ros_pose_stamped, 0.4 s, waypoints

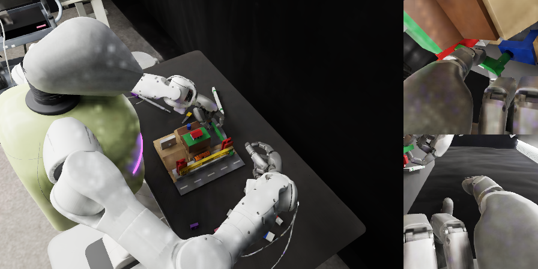R 491 -198 226, -16 98 -14, -77 -3 64, 26, tips -42 -75 199, -38 -108 198, -20 -74 103, 1 -77 96, 20 -84 87. L 492 20 80, -3 -61 -79, 98 15 -15, 10, tips -41 83 195, -39 101 195, -20 74 102, 0 76 96, 18 82 86. Camera 68 -598 1023, 30 52 -80, 86 -50 0
right_pose: {position: {x: 0.4908, y: -0.1976, z: 0.2262}, orientation: {x: -0.373, y: 0.656, z: 0.615, w: 0.229}}
right_gripper: {position: 0.0262}
right_thumb: {thumb_x: -0.0415, thumb_y: -0.0750, thumb_z: 0.1993}
right_index: {index_x: -0.0377, index_y: -0.1076, index_z: 0.1976}
right_middle: {middle_x: -0.0197, middle_y: -0.0743, middle_z: 0.1029}
right_ring: {ring_x: 0.0009, ring_y: -0.0771, ring_z: 0.0963}
right_little: {little_x: 0.0202, little_y: -0.0840, little_z: 0.0866}
left_pose: {position: {x: 0.4922, y: 0.0200, z: 0.0799}, orientation: {x: 0.599, y: 0.734, z: -0.258, w: 0.190}}
left_gripper: {position: 0.0104}
left_thumb: {thumb_x: -0.0409, thumb_y: 0.0832, thumb_z: 0.1946}
left_index: {index_x: -0.0395, index_y: 0.1014, index_z: 0.1946}
left_middle: {middle_x: -0.0196, middle_y: 0.0738, middle_z: 0.1017}
left_ring: {ring_x: 0.0002, ring_y: 0.0758, ring_z: 0.0963}
left_little: {little_x: 0.0176, little_y: 0.0819, little_z: 0.0862}

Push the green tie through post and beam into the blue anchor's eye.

right_pose: {position: {x: 0.4909, y: -0.1976, z: 0.2261}, orientation: {x: -0.372, y: 0.656, z: 0.615, w: 0.229}}
right_gripper: {position: 0.0286}
right_thumb: {thumb_x: -0.0413, thumb_y: -0.0756, thumb_z: 0.1991}
right_index: {index_x: -0.0375, index_y: -0.1068, index_z: 0.1973}
left_pose: {position: {x: 0.4925, y: 0.0202, z: 0.0765}, orientation: {x: 0.595, y: 0.729, z: -0.272, w: 0.200}}
left_gripper: {position: 0.0000}
left_thumb: {thumb_x: -0.0411, thumb_y: 0.0829, thumb_z: 0.1947}
left_index: {index_x: -0.0395, index_y: 0.1016, index_z: 0.1947}
